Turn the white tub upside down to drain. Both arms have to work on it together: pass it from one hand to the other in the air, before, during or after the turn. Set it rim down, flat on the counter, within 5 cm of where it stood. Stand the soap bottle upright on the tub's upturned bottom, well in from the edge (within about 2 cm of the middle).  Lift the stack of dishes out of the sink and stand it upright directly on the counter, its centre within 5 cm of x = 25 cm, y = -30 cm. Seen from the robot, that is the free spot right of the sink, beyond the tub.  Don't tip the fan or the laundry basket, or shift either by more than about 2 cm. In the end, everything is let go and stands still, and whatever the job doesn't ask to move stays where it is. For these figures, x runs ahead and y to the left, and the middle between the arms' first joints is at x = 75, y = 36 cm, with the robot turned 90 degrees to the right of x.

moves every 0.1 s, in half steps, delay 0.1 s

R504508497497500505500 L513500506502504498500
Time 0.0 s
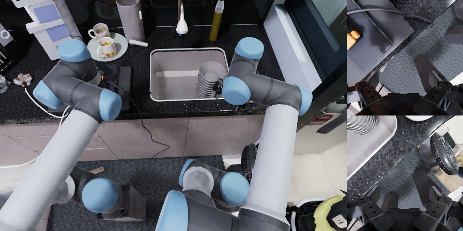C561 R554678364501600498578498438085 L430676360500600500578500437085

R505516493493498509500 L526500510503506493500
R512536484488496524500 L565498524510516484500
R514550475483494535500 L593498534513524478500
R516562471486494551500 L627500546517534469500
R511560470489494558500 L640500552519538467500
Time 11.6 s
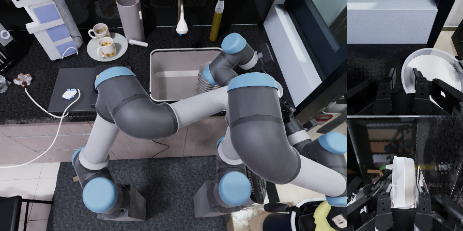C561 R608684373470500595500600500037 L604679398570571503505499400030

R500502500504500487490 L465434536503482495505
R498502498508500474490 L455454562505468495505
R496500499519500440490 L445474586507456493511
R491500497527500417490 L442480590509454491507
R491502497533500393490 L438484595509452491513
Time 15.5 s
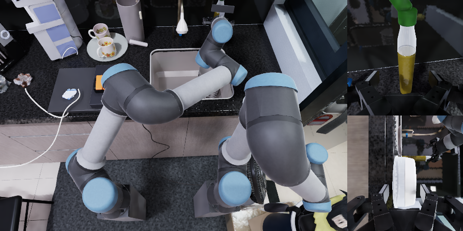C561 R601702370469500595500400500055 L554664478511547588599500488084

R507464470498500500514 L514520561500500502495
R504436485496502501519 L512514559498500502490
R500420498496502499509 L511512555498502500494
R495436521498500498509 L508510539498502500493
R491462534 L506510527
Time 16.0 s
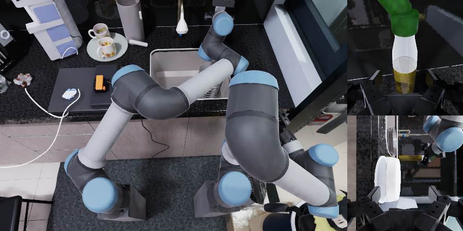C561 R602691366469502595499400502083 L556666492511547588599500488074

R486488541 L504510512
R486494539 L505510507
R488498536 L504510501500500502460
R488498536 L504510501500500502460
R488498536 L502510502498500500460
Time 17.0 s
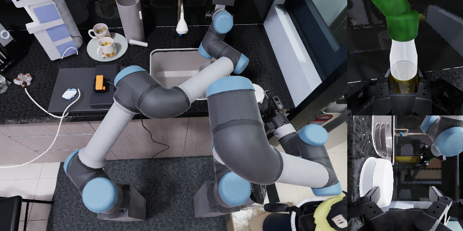C561 R597687380469502595499400502085 L557666494511547588599500488039

R527476427 L502500500
R530468410 L502492500
R531470414 L502476498
R524476433 L501460496
R513488466 L502444486
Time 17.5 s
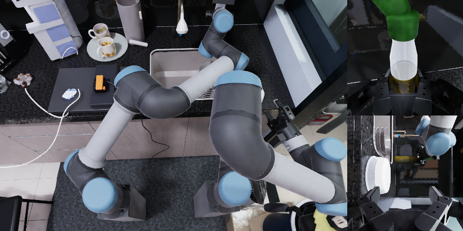C561 R602683366469502595499400502085 L557665494511547587599500488039

R506494485 L504432475
L504430465
L504432461
L501448469
L500458478
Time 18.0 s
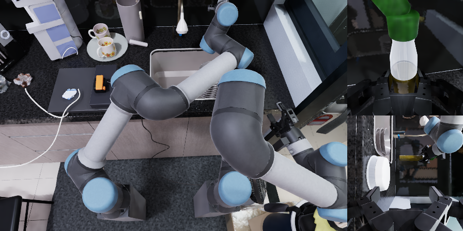C561 R603681362469502595499400502085 L557654489511548587599500488039

L500476488
L501482492
L499486496
L499484496
L499486496
L499484496
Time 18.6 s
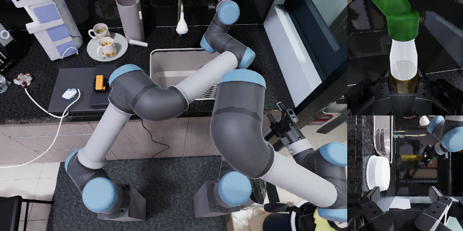C561 R603681362469502595499400502085 L557651487511548587599500488039

L500488498
L500492498
L500496498
hold
hold
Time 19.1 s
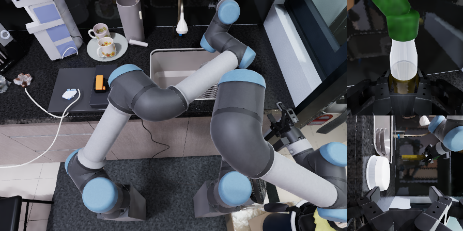C561 R603681362469502595499400502085 L557650487511547588599500488039

hold
L506500489500506500490
L510500476500512500490
L523498442500528500490
L531498418500538500490
L543496388500552500490
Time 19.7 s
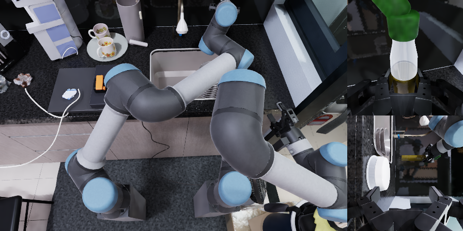C561 R603681362469502595499400502085 L560650480520547586597500477039

L547496377500558500490
L549498366500562500490
L550498368500562500490
L550500370500560500490
L550500372500560500490
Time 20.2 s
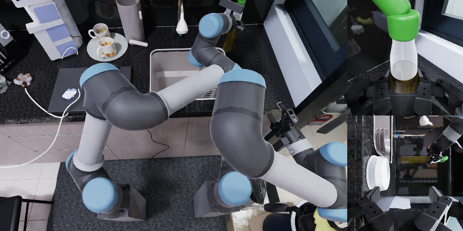C561 R603681362469502595499400502085 L570649452556547568577500437038

L551502374500558500490
L551502376500556500490
L552504380500554500490
L552504382500554500490
L552504382500554500490
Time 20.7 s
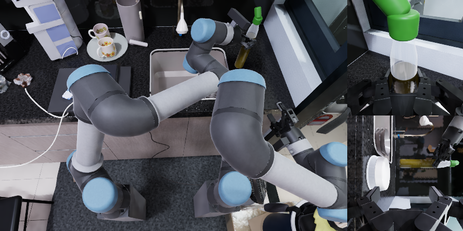C561 R603681362469502595499400502085 L582648424580547537542500409038

L552506382500554502490
L550506385500554502490
L550506385500554500490
L542514406500544500490
L533526428500534500490
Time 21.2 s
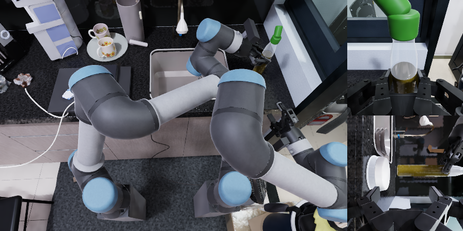C561 R603681362469502595499400502085 L593649398588547502502500400038

L517536465498516502490
L510540484498506500490
L502538500
L502534502
L502526502
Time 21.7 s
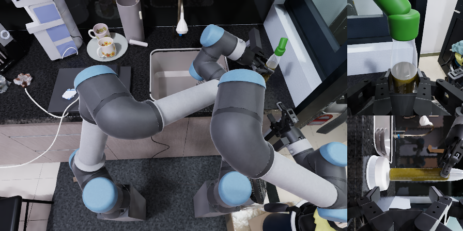C561 R603681362469502595499400502085 L596653391588546493491500400038

L502522502
L502516502
L500514500
L500514500
L500512500
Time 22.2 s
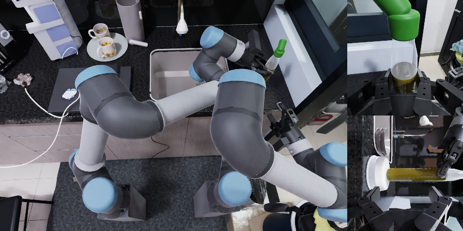C561 R603681362469502595499400502085 L596655391588546493491500400038

L502510502
L502508502
L500508502
L500508500
L500508500
L500508500500500502530
L500508502500500502530
L500508502498500502530
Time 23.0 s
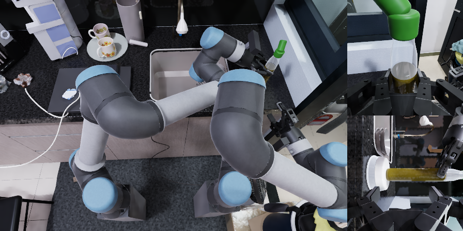C561 R603681362469502595499400502085 L597656391588547492491500400043

L500506500498500500520
L500502500500500500508
hold
hold
hold
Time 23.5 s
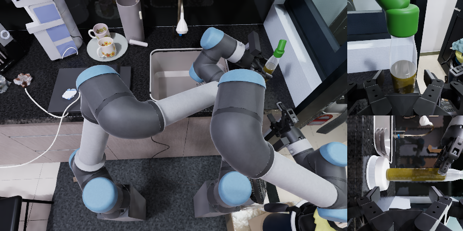C561 R603681362469502595499400502085 L597657391588547492491500400068

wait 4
L490498502
L480498503
L454498505
L434498507
L416500509502502502508
L411504512506504501508
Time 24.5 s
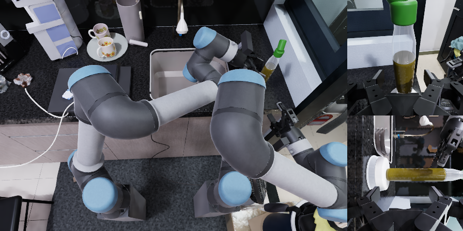C561 R603681362469502595499400502085 L588657392588547492491500400068

L403524526524516508508
L397542539539524514500
L393558552554534520500
L391564554558536521500
L392568556562538520500
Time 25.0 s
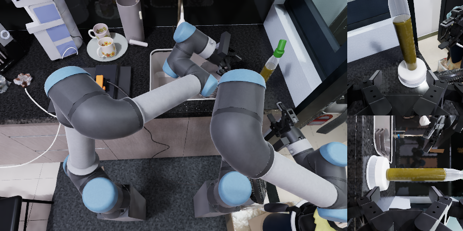C561 R603681362469502595499400502085 L567666400581557491474523406076

L390568556562538522500
L390568558562538522489
L390568558560538523489
L392570558560536521479
L390570558560536523489
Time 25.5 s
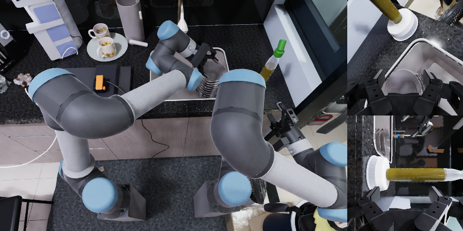C561 R603681362469502595499400502085 L543682413569573500443554439066

L401562552556532519482
L410552547550530518491
L438534532534522513489
L457524521524514508500
L481512509509506503500
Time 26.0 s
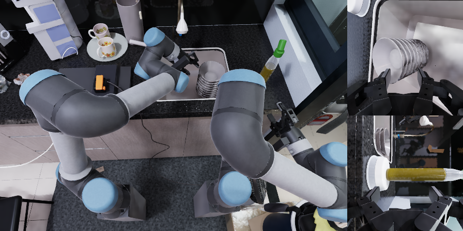C561 R603681362469502595499400502085 L524694423560579514425562477046

L488508504
L496504501
L496502501
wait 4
L508510501500498502500
L516520501
